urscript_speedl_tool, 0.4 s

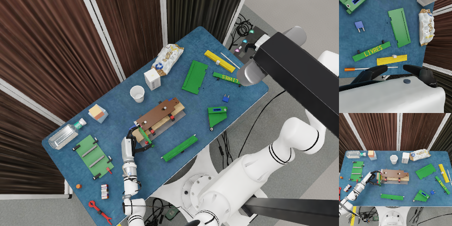R 365 924 612, -49 86 16, -67 -49 56, 29, tips -10 74 129, -9 126 135, -15 88 81, -33 87 76, -52 92 73. L -122 1076 262, 78 18 60, -61 -2 79, 94, tips -8 45 138, -9 154 146, 6 89 89, 23 90 84, 42 97 82. Camera 1201, 0 94 33, 100 0 0

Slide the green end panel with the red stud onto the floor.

speedl(in_tool([0.000, 0.000, 0.000, 0.00, 0.00, 0.00]), a=5) # right
rq_move(175) # right
set_thumb([0.000, 0.000, 0.000]) # right
set_index([0.000, 0.000, 0.000]) # right
set_middle([0.000, 0.000, 0.000]) # right
set_ring([0.000, 0.000, 0.000]) # right
set_little([0.000, 0.000, 0.000]) # right
speedl(in_tool([0.000, 0.021, 0.000, 0.00, 0.00, 0.00]), a=5) # left
rq_move(135) # left
set_thumb([0.000, 0.000, 0.000]) # left
set_index([0.000, 0.000, 0.000]) # left
set_middle([0.000, 0.000, 0.000]) # left
set_ring([0.000, 0.000, 0.000]) # left
set_little([0.000, 0.000, 0.000]) # left
